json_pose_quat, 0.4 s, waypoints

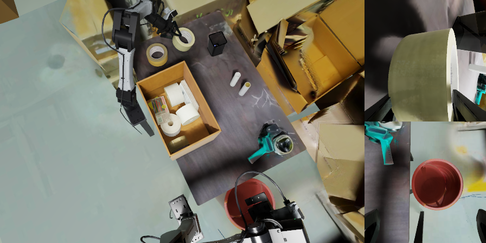R 272 -357 301, 47 -2 -88, -2 -100 1, 98. L 380 532 65, 56 -52 -65, 39 -53 76, 57. Camera 75 -122 1047, 11 22 -97, 89 -46 0
{"right": {"position": [0.272, -0.357, 0.301], "rotation": [0.007, 0.970, -0.007, 0.242], "gripper": 0.098}, "left": {"position": [0.380, 0.532, 0.065], "rotation": [0.373, 0.852, 0.312, 0.193], "gripper": 0.057}}

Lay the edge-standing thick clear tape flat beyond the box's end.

{"left": {"position": [0.384, 0.523, 0.058], "rotation": [0.386, 0.850, 0.304, 0.189], "gripper": 0.016}}
